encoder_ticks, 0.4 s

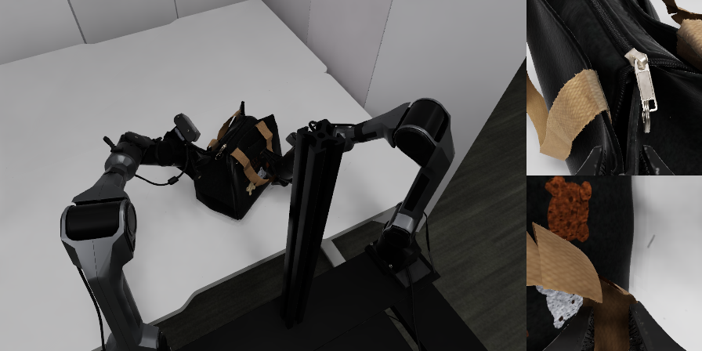R joints 28 91 -42 -6 15 93, 302 -130 84, 43 25 -87, -73 -47 -50, 18. L joints -21 104 -76 -57 47 100, 378 28 177, 18 -73 -66, -98 -12 -13, 16. Camera -274 186 937, 55 -28 -79, -45 -89 0
2364,3088,1574,1984,2219,3102,18,1811,3236,1182,1404,2581,3191,16

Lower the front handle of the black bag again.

2367,3110,1570,1969,2205,3122,0,1811,3236,1182,1404,2581,3191,0
